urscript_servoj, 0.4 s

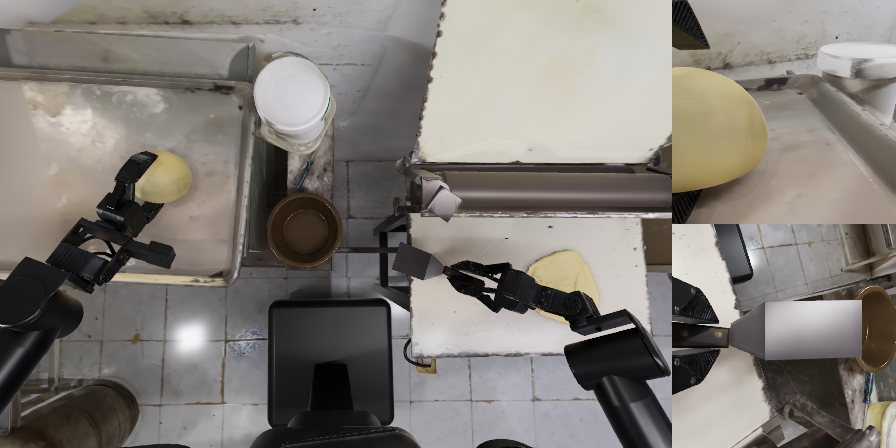R joints 57 -59 -37 -131 -21 18 54, 274 -285 95, 22 60 -77, 94 -34 1, 23. L joints 45 80 24 -115 -18 1 -5, 507 361 176, 84 -31 -45, -42 17 -89, 103. Camera 302 7 931, 11 -2 -99, 0 -100 2
servoj([1.0024, -1.0384, -0.6463, -2.2813, -0.3738, 0.3216, 0.9388]) # right
rq_move(198) # right
servoj([0.7788, 1.3955, 0.4135, -2.0003, -0.3133, 0.0181, -0.0902]) # left
rq_move(0) # left

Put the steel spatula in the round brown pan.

servoj([0.9358, -1.0716, -0.5279, -2.4018, -0.4417, 0.4567, 0.7776]) # right
rq_move(255) # right
servoj([0.8010, 1.3501, 0.4414, -2.0112, -0.3411, -0.0025, -0.1183]) # left
rq_move(1) # left
